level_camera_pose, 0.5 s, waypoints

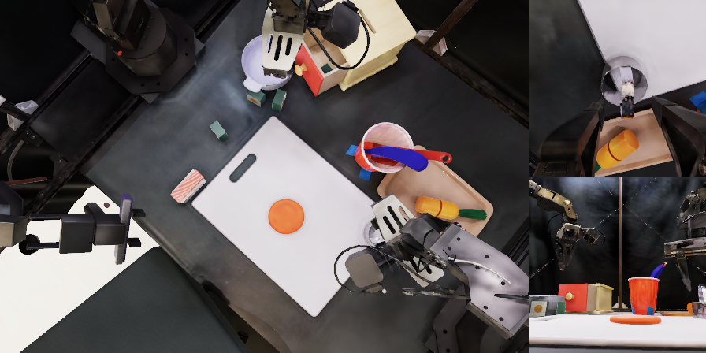R 225 628 -33, 0 100 0, -51 0 86, 45. L 21 557 283, 8 99 -10, 18 9 98, 38. Camera 705, -2 99 13, 100 2 0
R556657242500600500449500586045 L505639321508599490518509598038

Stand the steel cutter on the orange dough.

R556657242500600500450500587000 L483645311502600497576500565045
